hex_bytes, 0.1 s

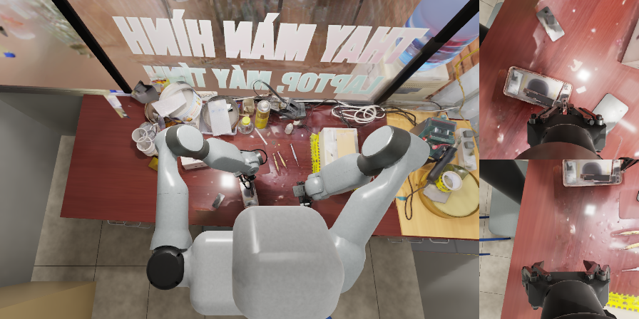R 285 1264 195, -1 100 0, -17 0 98, 89. L 37 1311 311, 0 100 0, -48 0 88, 9. Camera 1342, 0 96 29, 100 0 0

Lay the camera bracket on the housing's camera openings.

8008008008008008000177D67FE8077E980D8B5F0F
